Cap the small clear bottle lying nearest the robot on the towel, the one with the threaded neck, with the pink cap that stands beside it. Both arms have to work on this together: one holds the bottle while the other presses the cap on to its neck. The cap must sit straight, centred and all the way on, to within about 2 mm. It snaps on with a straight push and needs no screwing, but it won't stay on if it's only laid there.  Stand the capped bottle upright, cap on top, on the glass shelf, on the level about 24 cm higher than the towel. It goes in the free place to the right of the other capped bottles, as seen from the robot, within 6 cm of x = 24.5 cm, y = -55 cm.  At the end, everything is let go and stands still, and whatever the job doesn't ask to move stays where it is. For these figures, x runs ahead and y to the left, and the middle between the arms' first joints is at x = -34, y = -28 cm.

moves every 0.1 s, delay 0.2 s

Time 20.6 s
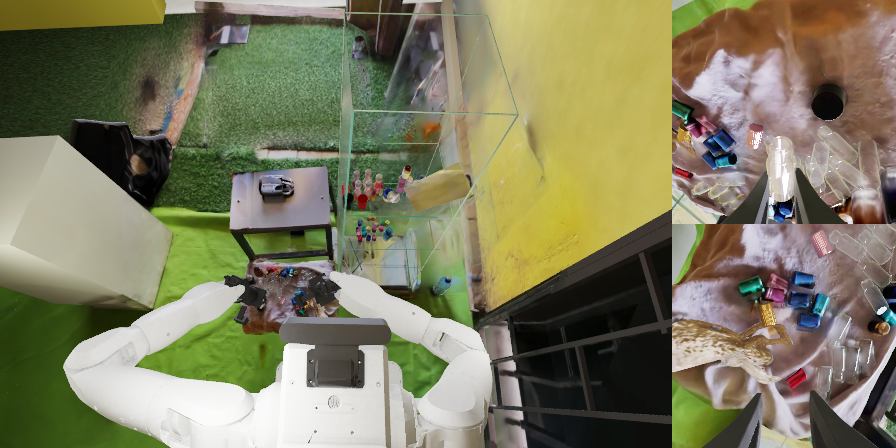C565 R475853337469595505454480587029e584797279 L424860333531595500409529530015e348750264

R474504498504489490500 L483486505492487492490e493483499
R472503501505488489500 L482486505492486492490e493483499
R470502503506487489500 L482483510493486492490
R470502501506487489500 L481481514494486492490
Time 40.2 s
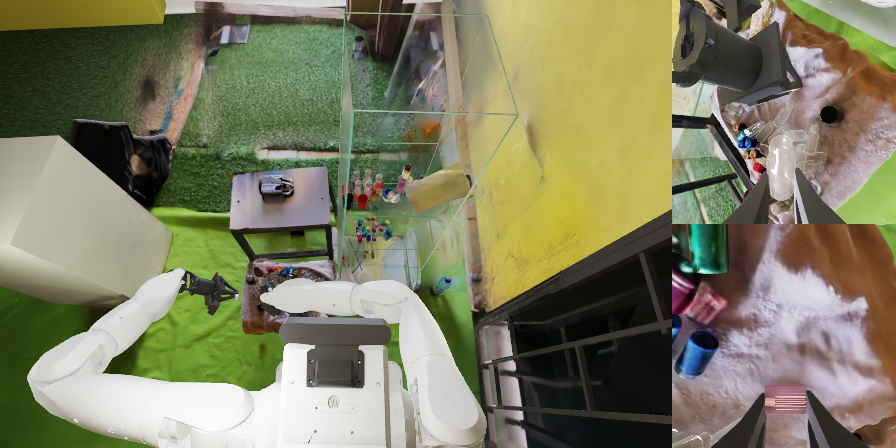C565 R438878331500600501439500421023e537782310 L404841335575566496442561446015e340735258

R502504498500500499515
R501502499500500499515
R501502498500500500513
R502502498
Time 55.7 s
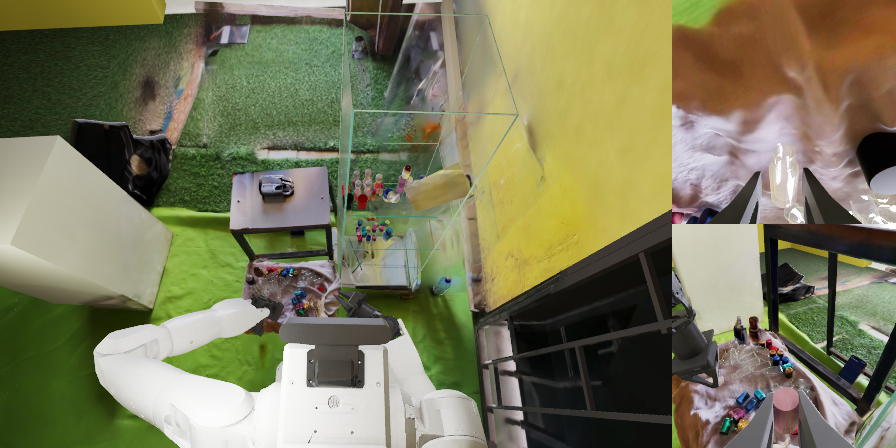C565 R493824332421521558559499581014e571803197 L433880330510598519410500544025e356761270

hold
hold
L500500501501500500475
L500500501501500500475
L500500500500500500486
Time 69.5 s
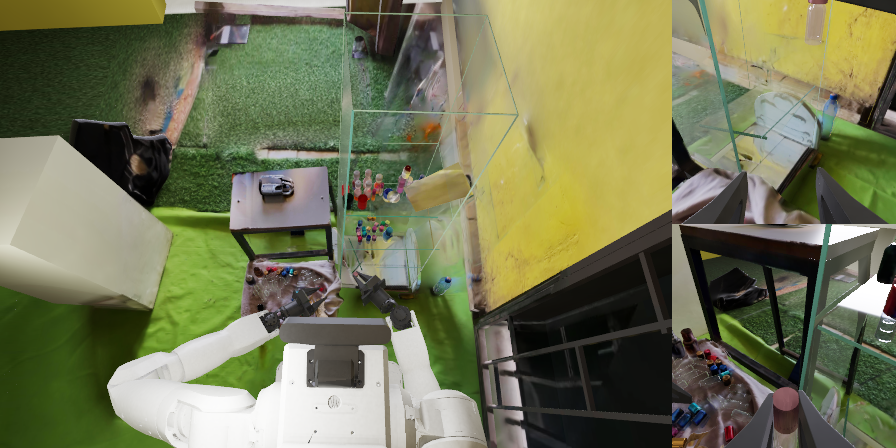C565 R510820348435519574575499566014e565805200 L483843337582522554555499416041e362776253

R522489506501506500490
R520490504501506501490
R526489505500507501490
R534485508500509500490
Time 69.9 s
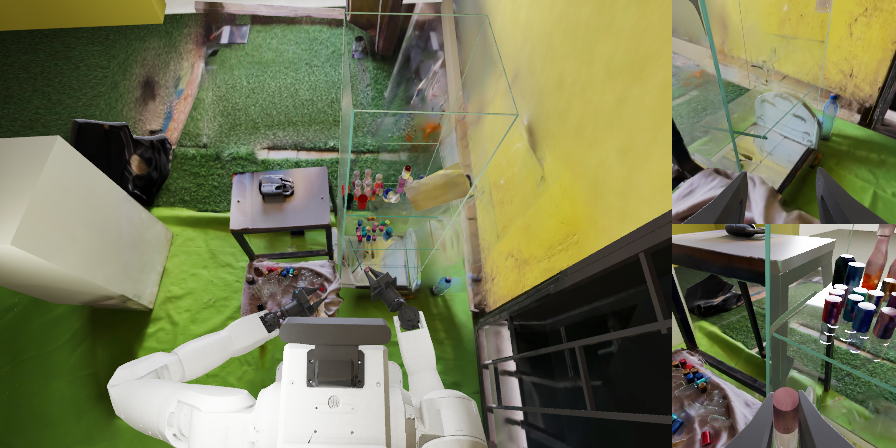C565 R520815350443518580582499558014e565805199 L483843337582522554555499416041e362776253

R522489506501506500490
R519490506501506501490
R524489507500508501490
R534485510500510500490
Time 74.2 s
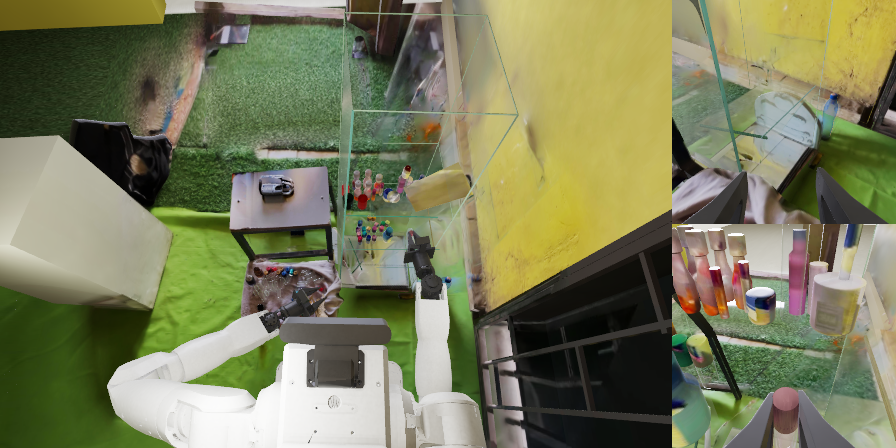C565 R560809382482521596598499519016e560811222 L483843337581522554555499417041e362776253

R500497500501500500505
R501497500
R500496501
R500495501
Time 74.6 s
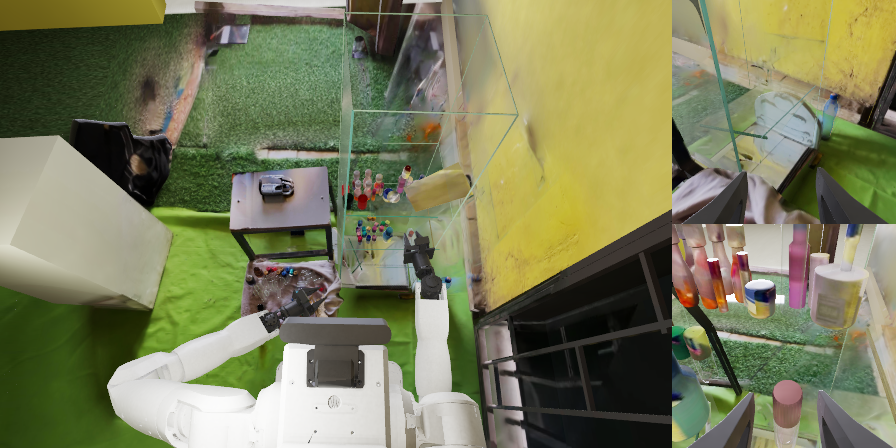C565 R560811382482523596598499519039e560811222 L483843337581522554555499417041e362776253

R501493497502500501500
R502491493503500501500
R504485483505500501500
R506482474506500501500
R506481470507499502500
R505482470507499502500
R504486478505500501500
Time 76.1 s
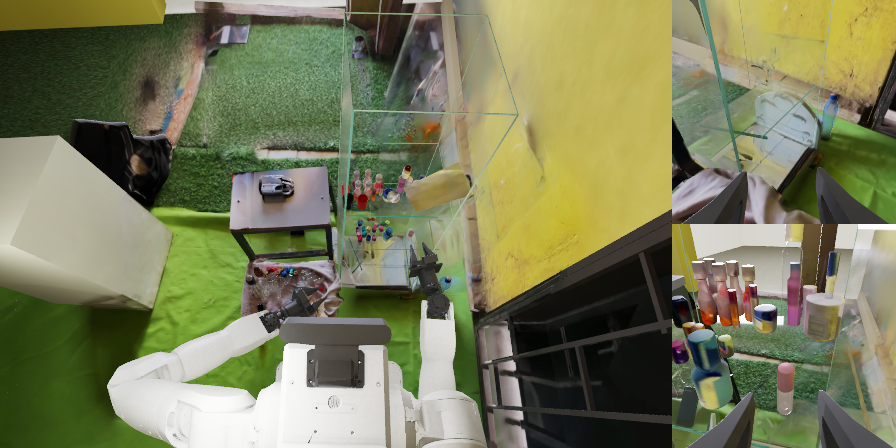C565 R562801368482511598598499519039e559808207 L483843337581522554555499417041e362776253

hold
hold
hold
hold
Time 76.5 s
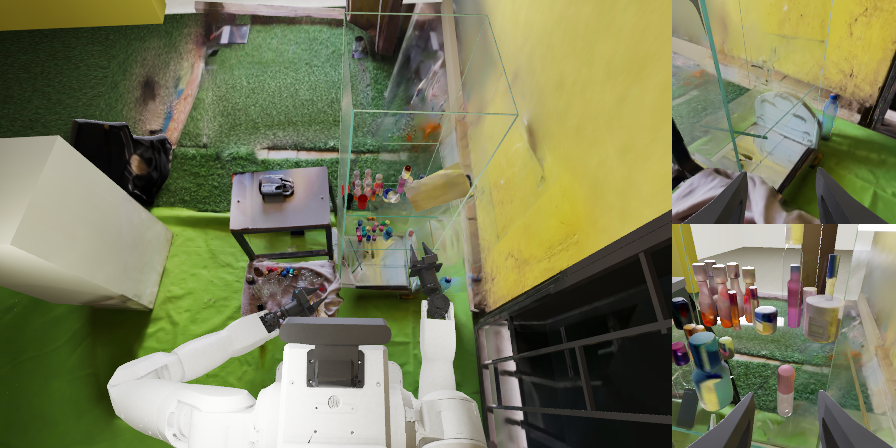C565 R562801368482511598598499519039e559808207 L483843337581522554555499417041e362776253

hold
hold
hold
hold
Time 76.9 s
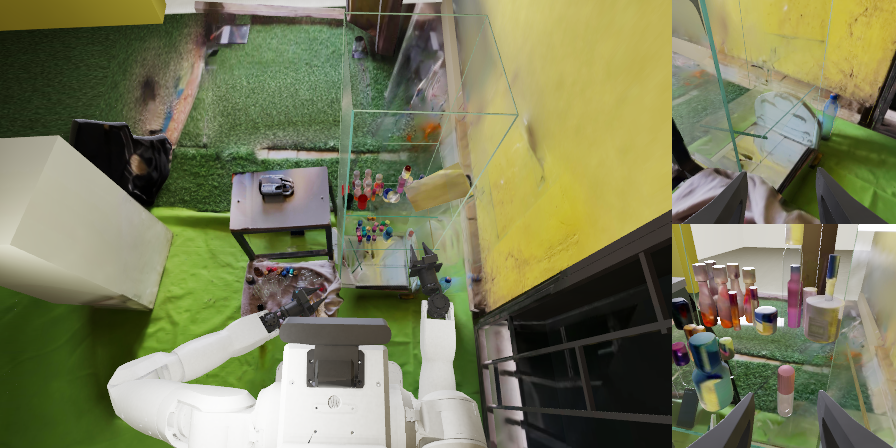C565 R562801368481511598598499519039e559808207 L483843337581522554555499417041e362776253

hold
hold
hold
hold
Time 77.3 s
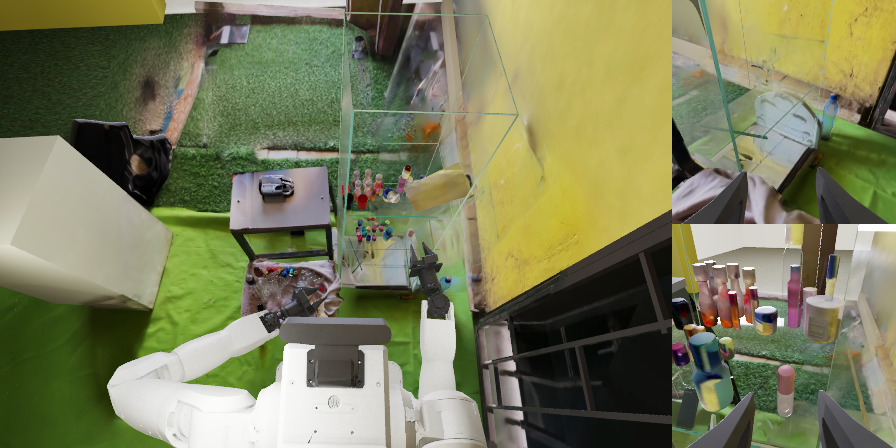C565 R562801368481511598598499519039e559808207 L483843337581522554555499417041e362776253

hold
hold
hold
hold
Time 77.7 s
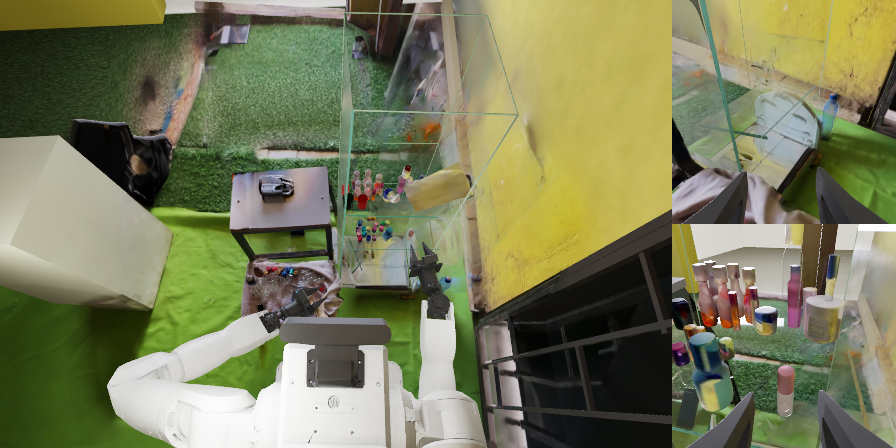C565 R562801368481511598598499519039e559808207 L483843337581522554555499417041e362776253

done
